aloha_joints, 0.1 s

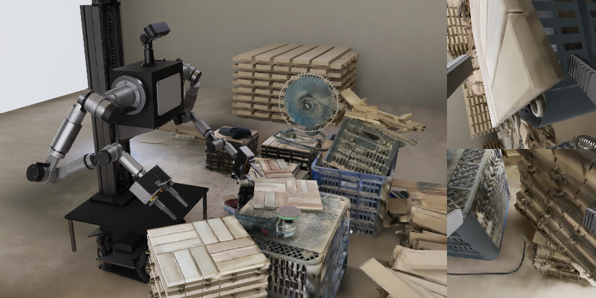R joints 64 -69 -69 -138 29 65 2, 310 -397 171, 77 1 -64, 1 -100 -1, 92. L joints -63 -65 118 -104 1 1 81, 416 275 19, 77 -50 -39, -32 22 -92, 71. Camera 943 -1676 918, -32 88 -34, 94 34 0
[-1.095, -1.134, 2.052, -1.817, 0.025, 0.020, 1.420, 0.77, 1.123, -1.213, -1.196, -2.405, 0.511, 1.135, 0.030, 1.00]

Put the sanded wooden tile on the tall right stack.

[-1.103, -1.135, 2.055, -1.810, 0.023, 0.023, 1.418, 0.76, 1.123, -1.213, -1.196, -2.405, 0.511, 1.135, 0.030, 1.00]
